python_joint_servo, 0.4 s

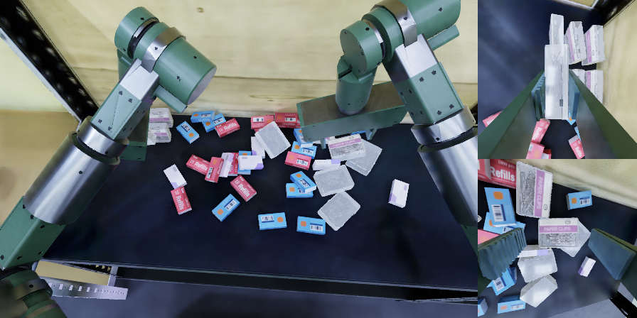R joints 142 -94 -122 -72 5 114 19, 542 -181 73, 22 -25 -94, 11 -95 28, 80. L joints -116 -106 127 -86 22 123 -126, 517 230 91, 13 38 -92, 98 8 17, 20. Camera 233 -5 547, 47 6 -88, 6 -100 -3
right.servo_j([2.483, -1.633, -2.134, -1.250, 0.079, 1.985, 0.327])
right.gripper.move(0.080)
left.servo_j([-2.027, -1.857, 2.212, -1.494, 0.382, 2.146, -2.193])
left.gripper.move(0.020)

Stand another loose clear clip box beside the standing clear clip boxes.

right.servo_j([2.489, -1.627, -2.121, -1.108, 0.109, 1.929, 0.282])
left.servo_j([-2.106, -1.894, 2.139, -1.190, 0.318, 2.084, -2.213])
left.gripper.move(0.000)
